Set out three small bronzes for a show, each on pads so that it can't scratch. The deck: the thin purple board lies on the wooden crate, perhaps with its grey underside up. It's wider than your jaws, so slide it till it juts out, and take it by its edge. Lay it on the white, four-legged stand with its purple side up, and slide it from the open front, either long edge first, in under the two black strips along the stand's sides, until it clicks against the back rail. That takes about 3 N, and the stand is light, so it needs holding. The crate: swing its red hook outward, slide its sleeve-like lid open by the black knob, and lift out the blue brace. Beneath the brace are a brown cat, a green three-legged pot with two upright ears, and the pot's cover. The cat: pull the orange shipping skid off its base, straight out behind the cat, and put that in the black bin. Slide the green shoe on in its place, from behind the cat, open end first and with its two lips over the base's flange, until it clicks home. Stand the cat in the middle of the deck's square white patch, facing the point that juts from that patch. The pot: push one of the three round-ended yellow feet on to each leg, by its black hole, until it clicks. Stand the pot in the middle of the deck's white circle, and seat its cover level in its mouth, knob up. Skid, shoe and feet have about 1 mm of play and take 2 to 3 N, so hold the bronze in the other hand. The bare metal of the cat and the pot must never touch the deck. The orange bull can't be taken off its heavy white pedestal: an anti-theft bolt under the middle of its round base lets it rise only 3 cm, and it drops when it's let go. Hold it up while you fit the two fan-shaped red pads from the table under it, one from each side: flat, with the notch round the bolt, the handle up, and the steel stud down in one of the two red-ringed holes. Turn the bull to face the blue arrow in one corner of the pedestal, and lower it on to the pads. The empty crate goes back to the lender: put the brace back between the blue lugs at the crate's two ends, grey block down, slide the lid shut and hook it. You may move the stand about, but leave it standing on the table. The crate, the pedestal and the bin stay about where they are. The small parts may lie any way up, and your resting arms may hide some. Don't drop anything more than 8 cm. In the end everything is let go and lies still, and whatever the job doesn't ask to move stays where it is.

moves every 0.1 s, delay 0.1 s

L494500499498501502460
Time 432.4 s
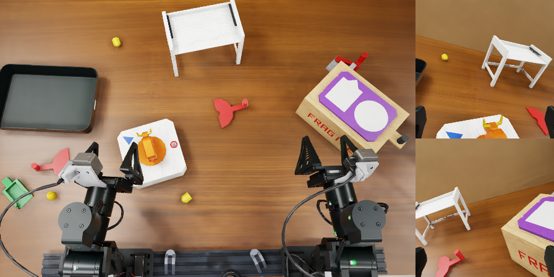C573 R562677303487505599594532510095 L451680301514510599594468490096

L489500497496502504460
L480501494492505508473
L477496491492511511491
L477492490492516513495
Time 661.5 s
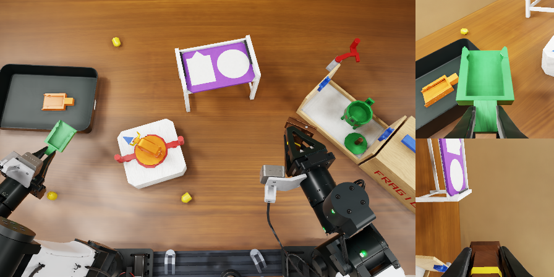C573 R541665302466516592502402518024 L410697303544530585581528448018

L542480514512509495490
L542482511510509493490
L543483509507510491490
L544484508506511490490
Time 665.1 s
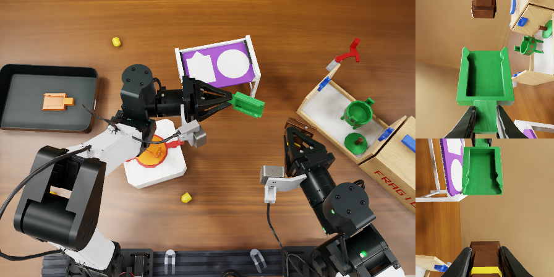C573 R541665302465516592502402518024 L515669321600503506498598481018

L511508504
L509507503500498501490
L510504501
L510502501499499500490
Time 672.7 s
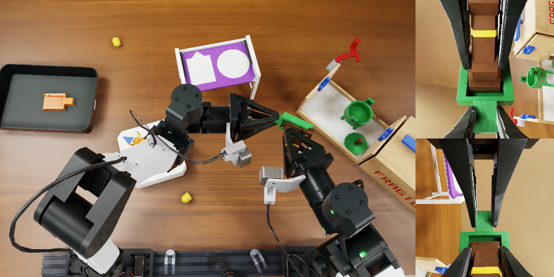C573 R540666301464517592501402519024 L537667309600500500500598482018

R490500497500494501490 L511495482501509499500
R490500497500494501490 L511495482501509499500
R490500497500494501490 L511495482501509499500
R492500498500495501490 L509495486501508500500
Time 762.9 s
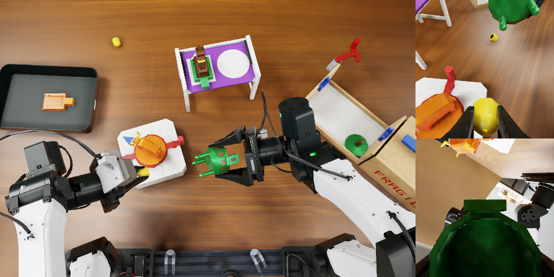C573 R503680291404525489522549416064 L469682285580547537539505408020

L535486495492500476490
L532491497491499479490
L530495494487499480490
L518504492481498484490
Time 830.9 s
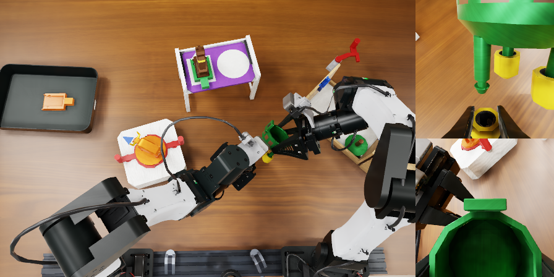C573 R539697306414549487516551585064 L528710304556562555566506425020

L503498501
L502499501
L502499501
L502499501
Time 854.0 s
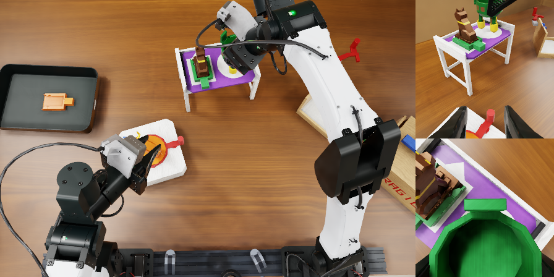C573 R516678354464588530562498578064 L473675300557530577580500440031

R499497496
R499494497501499502490
R499496498
R499498500499500501490
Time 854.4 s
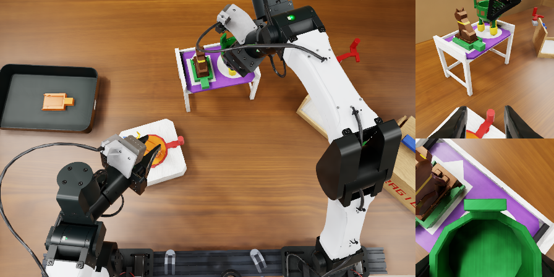C573 R516680354464588531562498578064 L473675300557530577580500440031

R499500502
R499501502
R499500502
R499501502
R499500502
R499500502
R499500502
R499500502
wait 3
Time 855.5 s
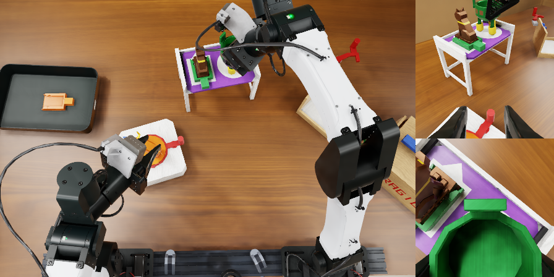C573 R516680355463588531562498578064 L473675300557530577580500440031

R500500499500500500524
R500500499500500500524
R500501500500500500515
R501501500
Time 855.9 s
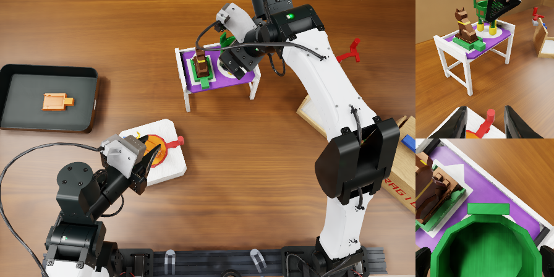C573 R515680355463588531562499579087 L472675300557530577580500441031

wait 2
R504492501502500500500
R509483503503500500500
R511476501503500500500
R514471499503500500500
R514471495
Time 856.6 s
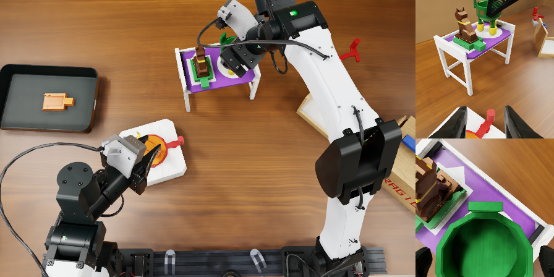C573 R516676355463587531562499578087 L472675300557530577580500441031

R511469493502500501500
R510470490502499501500
R511471489502499500500
R510477492
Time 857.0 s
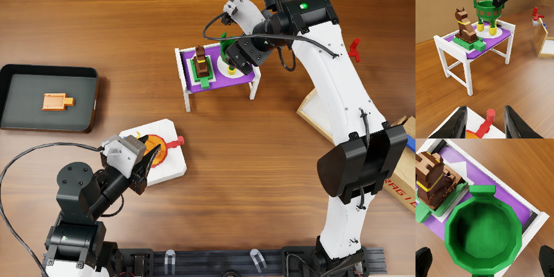C573 R519672352463589528563501578087 L472675300557530577580500441031

R507479496504499501500
R506482498504499501500
R506484498504499501500
R505484498504499500500
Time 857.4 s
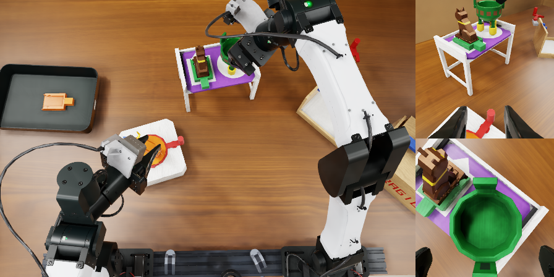C573 R520670352463589527563502578087 L472675300557530577580500441031

R505484498504499500500
R504486498504499500500
R503490499
R502496499
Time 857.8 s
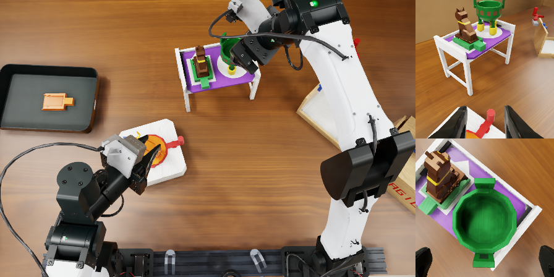C573 R521667351462588530562500578087 L472675300557530577580500441031

R501502500
R500504501
R500504500
R500504500
R500504500
R500504500
R500504500
R500503500
R500503500
R500504500
R500503500
R500503500
R500503500
R500503500
R500503500
R500503500
R501505497499503498460
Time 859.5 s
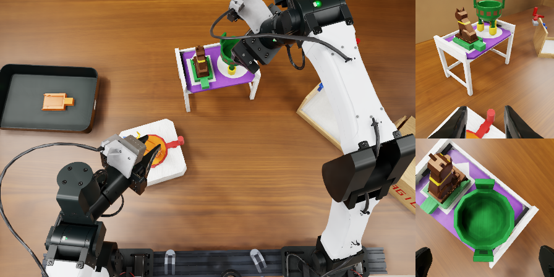C573 R521665351462587531562499579087 L472675300557530577580500441031

R502507494498506497460
R507500491500512498466
R512488489504516499484
R516479485507521500492
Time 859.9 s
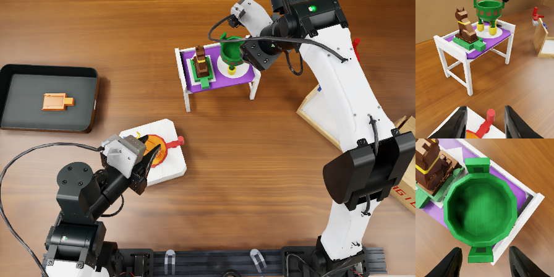C573 R523671350467590530567500574036 L472675300557530577580500441031

R518477483508523500500
R519484482507525500500
R521491483506527500500
R523496484505528500500
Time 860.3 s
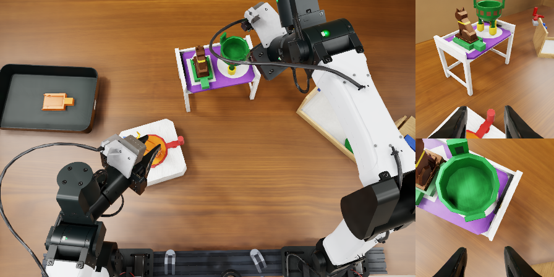C573 R529667344475587543581495558032 L472675300557530577580500441031

R525496484505528500500
R525496485506529500500
R525496485507529500500
R525497485507529500500
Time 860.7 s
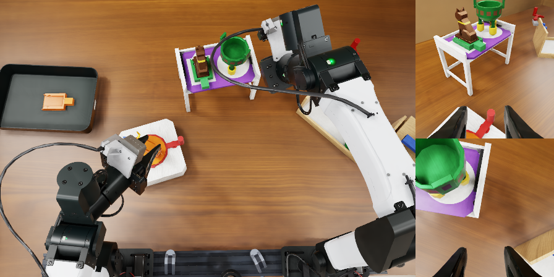C573 R537668339489586550594492534032 L472675300557530577580500441031

R526498485507529499500
R526499486508529499500
R527500486508529499500
R527501486508529500500
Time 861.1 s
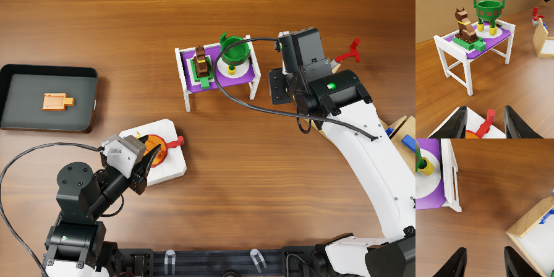C573 R544671333505584555599490507032 L472675300557530577580500441031

R527500486509529500500
R527502485509529499500
R528503484509529499500
R528503485509529498500
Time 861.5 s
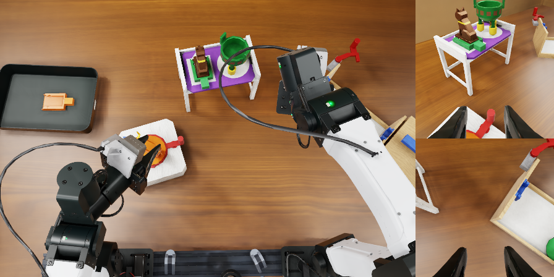C573 R552674327521581554597488480032 L472675300557530577580500441031

R528503485510529498500
R530504485510530498500
R534505484509530498500
R534510483508531497500
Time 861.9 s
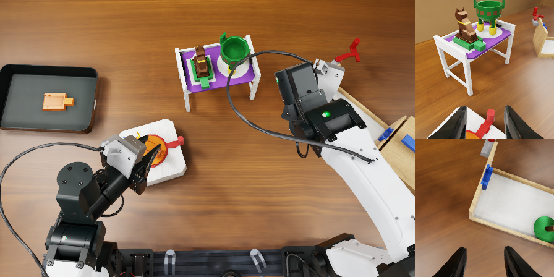C573 R560679322537578551588489453032 L472675300557530577580500441031

R534515483507531496500
R534516483507531496500
R534517483507531496500
R532518482508530495500
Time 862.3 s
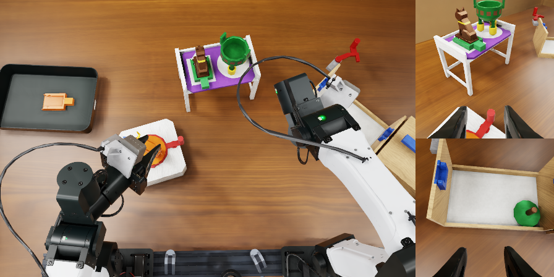C573 R569685316551575541571489431032 L472675300557530577580500441031

R531518482508530495500
R530520483509529496500
R529521485510529496500
R526522486509525496500
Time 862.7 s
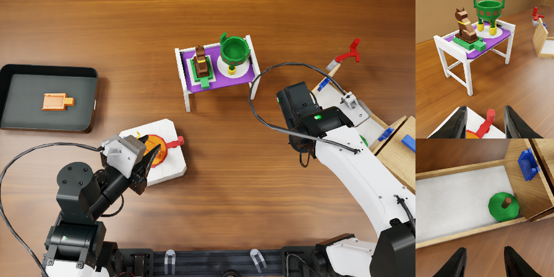C573 R577692311563573528548492413032 L472675300557530577580500441031

R523521489507520496500
R518515494506515496500
R514512497504509498500
R511511499503506499500
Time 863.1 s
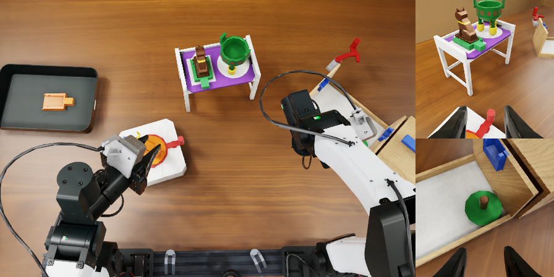C573 R582700307568571518530496405032 L472675300557530577580500441031

R509509499501503499500
R508508502500502499500
R508507504500501500500
R508506504
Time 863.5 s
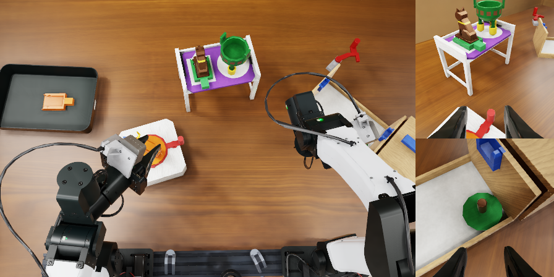C573 R585702307568571518526500404032 L472675300557530577580500441031

R507506503499499500500
R507506504
R507506503
R506504502497499499500
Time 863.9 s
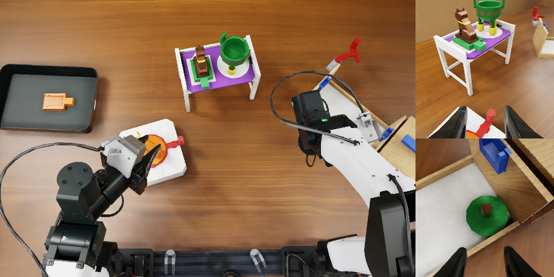C573 R586704309567572519526502403032 L472675300557530577580500441031

R504503500497499499500
R502503500
R502502500
R502502500
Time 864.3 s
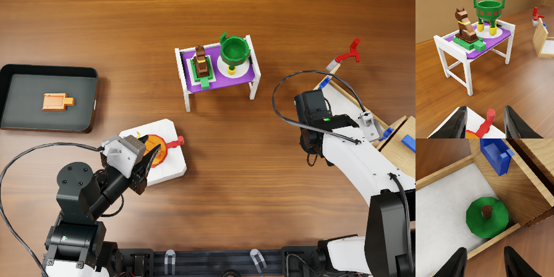C573 R587704309566572519526501403032 L472675300557530577580500441031

R502502500
R502501500
R502501500
hold
